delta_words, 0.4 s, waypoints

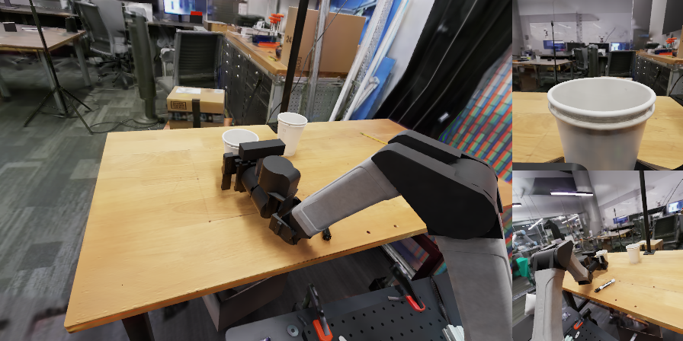R -7 363 540, -41 -6 91, 91 -1 41, 74. Camera 393, 6 56 83, 99 -11 0

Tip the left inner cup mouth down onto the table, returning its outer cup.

R right 1 down 9 away 3 tipnear 1 ccw 1 tipright 1
